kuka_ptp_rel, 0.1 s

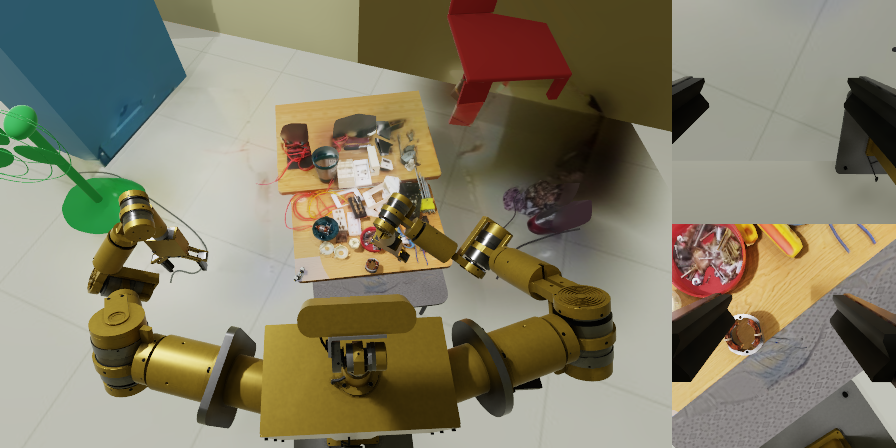R joints -46 89 48 -77 11 110 87, 438 -167 138, 24 -17 -96, -58 -81 -1, 69. L joints 34 49 -62 -113 -78 135 -69, 345 488 289, -2 1 -100, 0 -100 -1, 91. Camera -156 23 1404, 50 0 -87, -4 -100 -2

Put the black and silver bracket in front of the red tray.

R: PTP_REL {A1 -0.18, A2 0.12, A3 -0.11, A4 0.21, A5 -0.18, A6 -0.38, A7 -0.02}
R: GRIP(75.1)
